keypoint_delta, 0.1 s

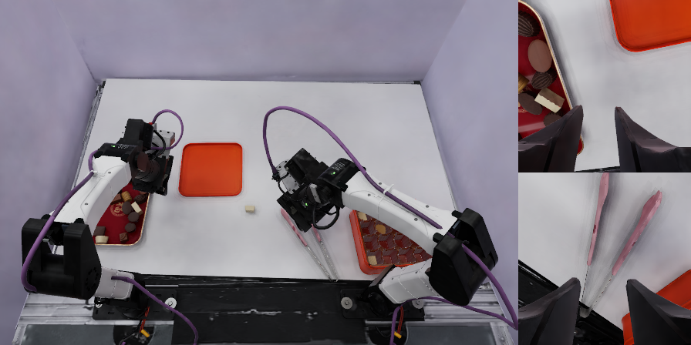R 119 846 372, -21 95 21, 72 1 69, 42. L -269 855 464, 8 92 37, 98 -1 -20, 30. Camera 951, 0 86 52, 100 0 0

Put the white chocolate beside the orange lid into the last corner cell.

R425491550490495467455494503 L445500509446497530458497482
